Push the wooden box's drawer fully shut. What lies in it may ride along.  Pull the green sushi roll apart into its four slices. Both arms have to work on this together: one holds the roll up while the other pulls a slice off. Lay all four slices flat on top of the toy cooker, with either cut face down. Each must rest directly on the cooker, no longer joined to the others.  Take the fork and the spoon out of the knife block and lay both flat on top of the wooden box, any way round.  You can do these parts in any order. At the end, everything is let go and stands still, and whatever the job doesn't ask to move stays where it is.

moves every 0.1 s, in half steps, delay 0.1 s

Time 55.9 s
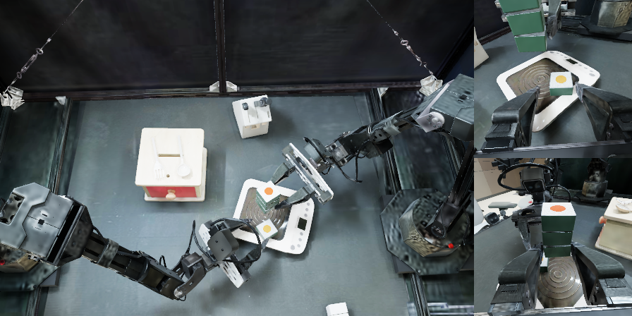C564 R517717329419513443443502582037 L512730315579526555557500418049

L476410527509502486500
L478412531509500486500
L480430529507500490500
L483444523506500492500
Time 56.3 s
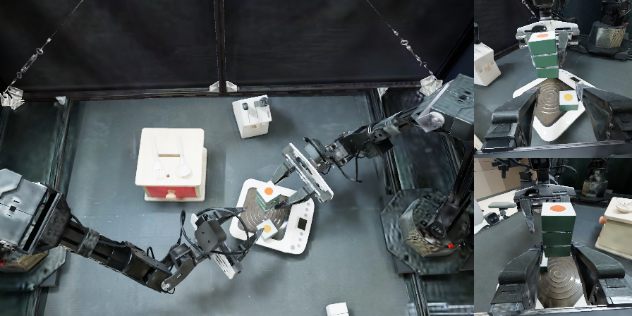C564 R517717329419513443443502582037 L509717318581517556557499418049

L487468513504500496500
L491482510
L494492506
L494492506
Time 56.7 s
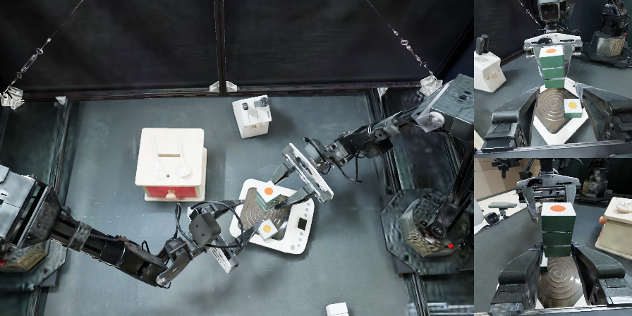C564 R517717329419513443443502582037 L508713320582514556557499418049

L496492506
L496494504
hold
hold
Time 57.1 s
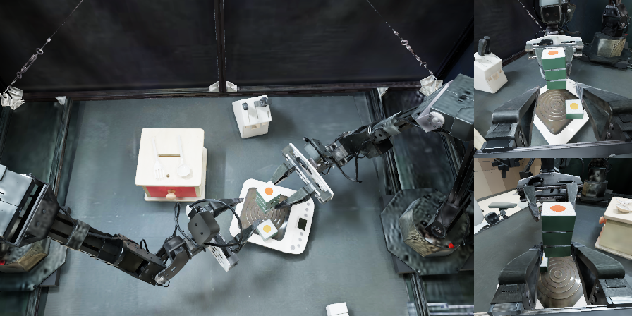C564 R517717329419513443443502582037 L508712321581514556557499418049

hold
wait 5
L513500511496502496500
L527498522492504492500
L534498528492502492500
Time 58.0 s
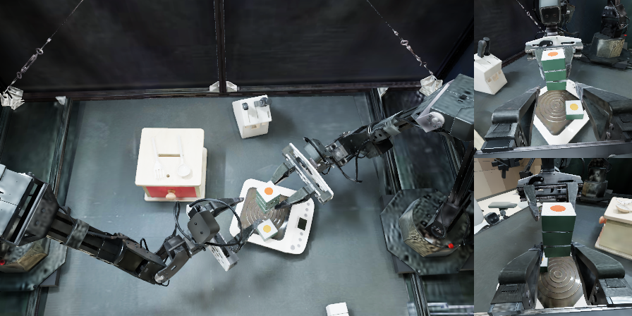C564 R517717329419513443443502582037 L508711321582514555556498417049

L538502528494502494500
L537506520
L535510516
L524510509
